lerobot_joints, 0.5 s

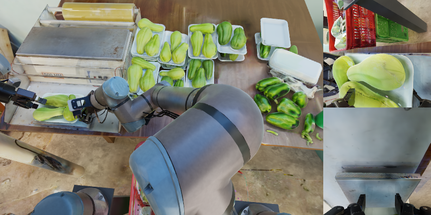R joints 132 -48 96 -173 -58 -36, 375 412 57, 0 72 -69, -100 1 0, 53. L joints 127 -65 101 -92 -124 49, 378 572 84, -1 -72 -69, 1 69 -72, 87. Camera 74 2 752, 44 8 -89, 9 -100 -5
{"right_j1.pos": 132.5, "right_j2.pos": -47.8, "right_j3.pos": 95.7, "right_j4.pos": -172.7, "right_j5.pos": -58.4, "right_j6.pos": -36.2, "right_grip.pos": 60, "left_j1.pos": 127.4, "left_j2.pos": -65.3, "left_j3.pos": 100.6, "left_j4.pos": -92.5, "left_j5.pos": -124.2, "left_j6.pos": 49.1, "left_grip.pos": 100}

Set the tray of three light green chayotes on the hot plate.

{"right_j1.pos": 133.6, "right_j2.pos": -49.4, "right_j3.pos": 93.2, "right_j4.pos": -161.4, "right_j5.pos": -63.9, "right_j6.pos": -39.1, "right_grip.pos": 60, "left_j1.pos": 127.4, "left_j2.pos": -64.2, "left_j3.pos": 101.4, "left_j4.pos": -94.2, "left_j5.pos": -124.2, "left_j6.pos": 49.0, "left_grip.pos": 100}
